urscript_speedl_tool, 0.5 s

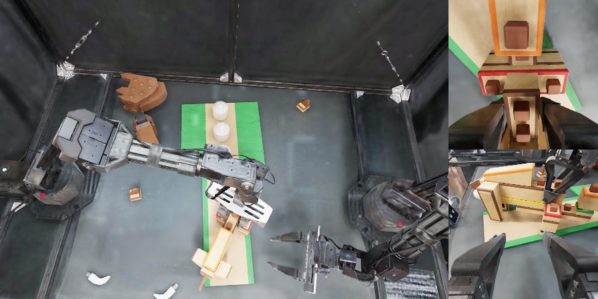R 131 781 101, -95 26 20, 20 -1 98, 48. L 31 776 175, -11 98 -17, 88 1 -48, 31. Camera 867, 1 90 44, 100 -1 0

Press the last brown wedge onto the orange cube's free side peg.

speedl(in_tool([0.001, 0.001, -0.001, 0.00, -0.01, -0.01]), a=5) # right
rq_move(61) # right
speedl(in_tool([0.002, 0.000, 0.010, -0.01, 0.00, 0.00]), a=5) # left
rq_move(255) # left
